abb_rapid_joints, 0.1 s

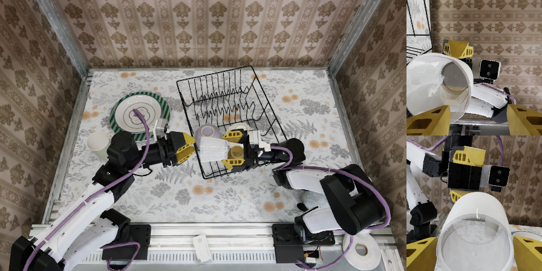R joints 26 81 21 81 -63 11, 200 -39 262, -1 99 15, 99 -1 12, 62. L joints -30 47 31 14 44 -89, 193 61 302, 28 -96 -4, 3 -3 100, 43. Camera -164 24 992, 49 0 -87, 0 -100 0
T_ROB_R: MoveAbsJ [26.1,81.1,21.0,81.3,-62.6,11.5], vmax, fine, tool0;
T_ROB_R: g_MoveTo 62.2;
T_ROB_L: MoveAbsJ [-29.7,47.2,30.6,13.9,44.0,-88.7], vmax, fine, tool0;
T_ROB_L: g_MoveTo 43.1;

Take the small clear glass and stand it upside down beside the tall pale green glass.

T_ROB_R: MoveAbsJ [26.1,80.7,20.8,82.3,-62.7,11.1], vmax, fine, tool0;
T_ROB_R: g_MoveTo 21.3;
T_ROB_L: MoveAbsJ [-29.7,46.7,30.4,13.7,44.1,-88.2], vmax, fine, tool0;
T_ROB_L: g_MoveTo 43.8;
